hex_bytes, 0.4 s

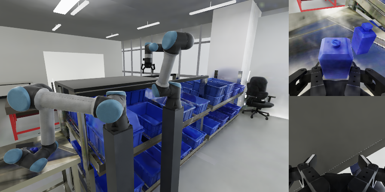R 37 99 1464, -1 100 -1, 99 2 15, 85. L -797 652 867, -30 58 76, 93 -1 37, 44. Camera 702, 0 23 97, 100 0 0

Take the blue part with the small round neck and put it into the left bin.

7C36F775C88F8775573C4BC686854B6CD7E28E6F37
